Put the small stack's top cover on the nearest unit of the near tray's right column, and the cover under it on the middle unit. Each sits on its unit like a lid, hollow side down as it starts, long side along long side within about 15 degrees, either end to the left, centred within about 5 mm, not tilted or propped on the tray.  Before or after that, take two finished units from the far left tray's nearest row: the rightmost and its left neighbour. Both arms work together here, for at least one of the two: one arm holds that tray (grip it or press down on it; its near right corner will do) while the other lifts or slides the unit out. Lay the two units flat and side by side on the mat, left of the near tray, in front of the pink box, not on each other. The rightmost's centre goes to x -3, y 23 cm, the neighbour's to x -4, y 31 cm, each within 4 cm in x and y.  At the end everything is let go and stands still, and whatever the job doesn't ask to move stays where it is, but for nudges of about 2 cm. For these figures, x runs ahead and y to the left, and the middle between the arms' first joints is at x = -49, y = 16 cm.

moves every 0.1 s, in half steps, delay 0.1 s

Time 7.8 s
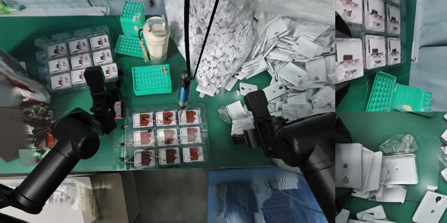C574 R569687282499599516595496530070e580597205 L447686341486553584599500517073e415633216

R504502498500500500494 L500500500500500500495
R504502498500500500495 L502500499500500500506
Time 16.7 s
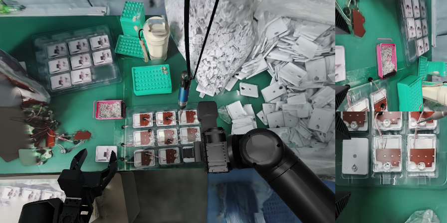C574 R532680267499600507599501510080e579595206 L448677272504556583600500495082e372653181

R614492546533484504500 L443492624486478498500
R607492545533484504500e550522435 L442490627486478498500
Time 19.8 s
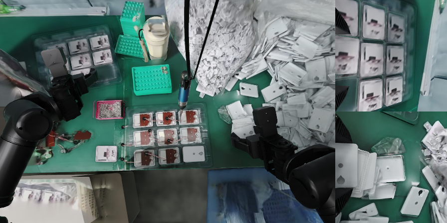C574 R568687285491590543596496529071e593602187 L424679336483573566597500525082e403626219

R500500500500500500495
R501478497500500500506
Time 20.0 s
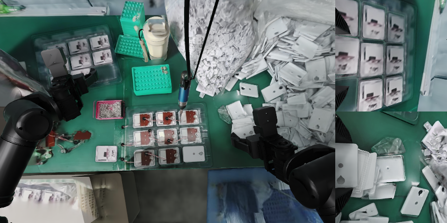C574 R568687285491590543596496529071e593602187 L424679336483573566597500525082e403626219

R501456493
R462450496497506499500
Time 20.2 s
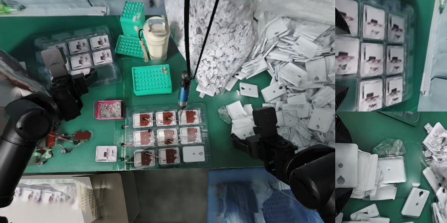C574 R568685284490590542596497529071e593601187 L424679336483573566597500525082e403626219

R420460497494512501500
R379480499490512503500
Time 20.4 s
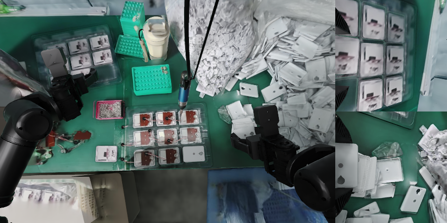C574 R560680283492591540597498524071e592600190 L424679336483573566597500525082e403626219

R373492500488516499500
R367500501487516500500e448532566
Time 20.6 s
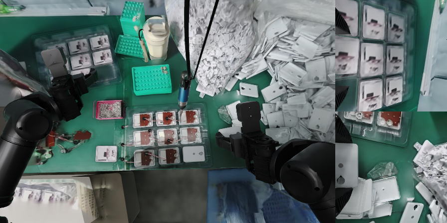C574 R551679283494592538598498519071e589601194 L424679336483573566597500525082e403626219

R368502498487516502500e443538561
R394522501490512503500
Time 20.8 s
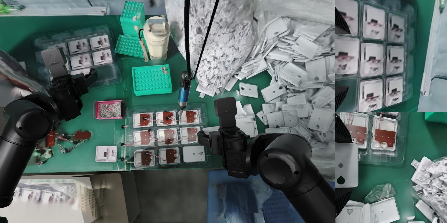C574 R537679283497594534599499513071e583604201 L424679336483573566597500525082e403626219

R418540505492508502500
R462546503496506500500
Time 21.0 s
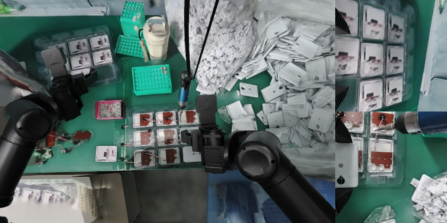C574 R527682283497595531600500509071e578607205 L424679336483573566597500525082e403626219

R487542500
R504528500
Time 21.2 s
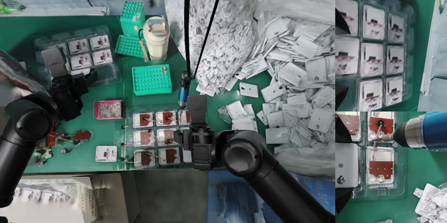C574 R523686284497595530600500508071e576609208 L424679336483573566597500525082e403626219

R500516500
R500506500
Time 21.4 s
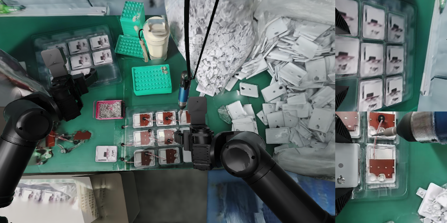C574 R523689283497596530600500508071e575610207 L424679336483573566597500525082e403626219

hold
hold
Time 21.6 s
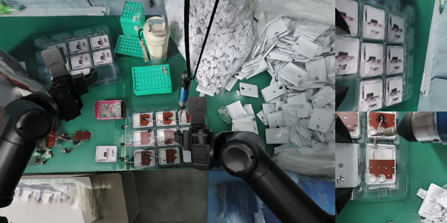C574 R523689283497596530600500508071e575610208 L424679336483573566597500525082e403626219

hold
R503500501500500500514
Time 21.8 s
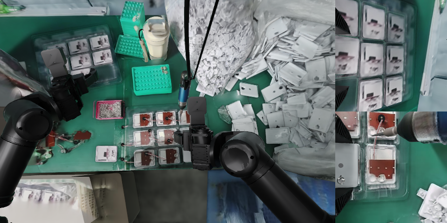C574 R523689283497596530600500508071e575610208 L424679336483573566597500525082e403626219

R501500502500500500510
R501500502500500500507
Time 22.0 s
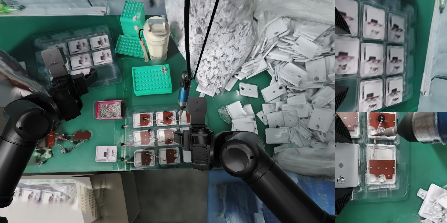C574 R523689283497595530600500508076e575610208 L424679336483573566597500525082e403626219

hold
hold
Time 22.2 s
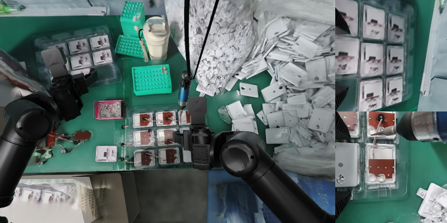C574 R523689284497595530600500508081e575610208 L424679336483573566597500525082e403626219

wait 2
R499480494
R497460490
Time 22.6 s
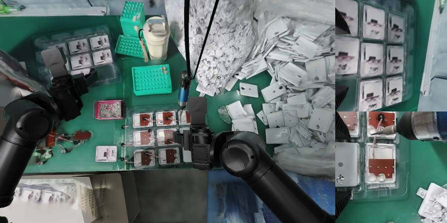C574 R523689283497596529600500508081e575610207 L424679336483573566597500525082e403626219

R474430488507496501495
R452414488517494503495
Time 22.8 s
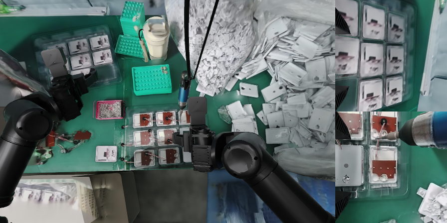C574 R522684282498595530600500508080e576609207 L424679336483573566597500525082e403626219

R410430493529486506495
R385452497538482508492
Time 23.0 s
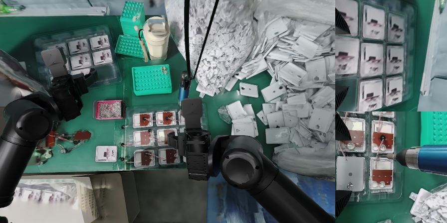C574 R516676282496593537599500511077e578607206 L424679336483573566597500525082e403626219

R368470503538478508492e478544509
R368474514538478508492e464552518
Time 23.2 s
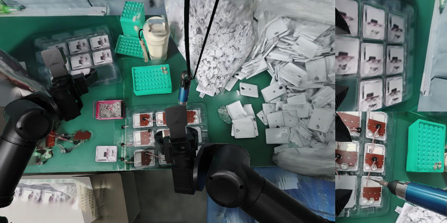C574 R505672282491586550598500517073e577609206 L424679336483573566597500525082e403626219

R380484541532482511492
R391492565528482511492 Le493488504
